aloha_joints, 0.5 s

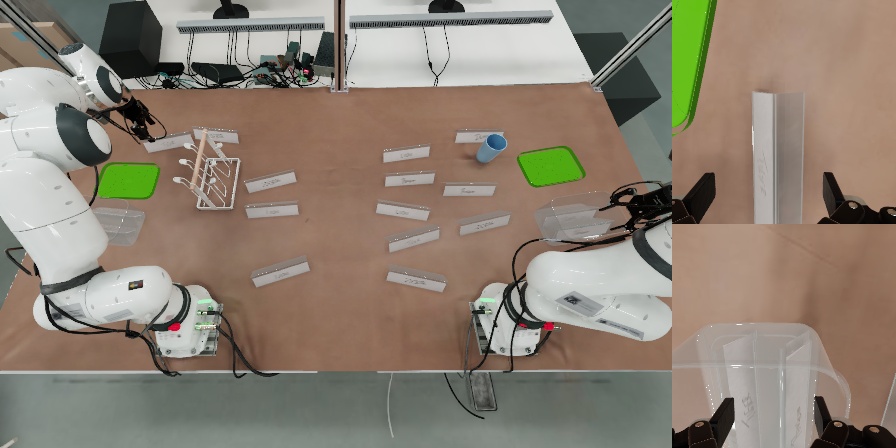R joints -30 19 -28 -125 20 124 9, 275 -917 86, -4 29 -96, -99 -16 0, 70. L joints 11 44 11 -83 -9 126 -78, 675 775 76, -1 0 -100, 97 23 -1, 89. Camera -53 22 936, 35 1 -94, -1 -100 -1
[0.192, 0.765, 0.184, -1.455, -0.163, 2.199, -1.367, 1.00, -0.532, 0.334, -0.496, -2.181, 0.344, 2.163, 0.160, 0.78]

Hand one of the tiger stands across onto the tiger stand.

[0.239, 0.894, 0.168, -1.398, -0.178, 2.270, -1.321, 1.00, -0.503, 0.203, -0.532, -2.160, 0.245, 2.042, 0.239, 0.79]
